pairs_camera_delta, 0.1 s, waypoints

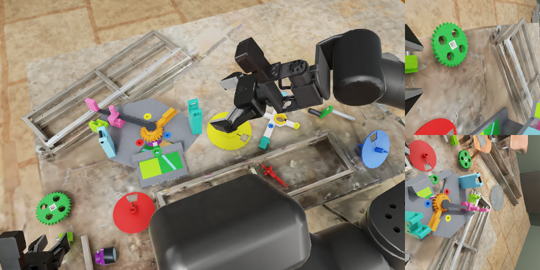R 24 -67 683, -80 14 58, 22 -84 50, 106. L -373 266 752, -4 -31 95, 100 -9 1, 47. Camera 877, 0 -52 -86

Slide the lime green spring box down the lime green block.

R: position x=+0 y=+0 z=+0 rotation rx=-0.2 ry=+0.3 rz=-0.2 grip=+1 | L: position x=-2 y=+28 z=+8 rotation rx=-2.8 ry=-2.1 rz=-2.4
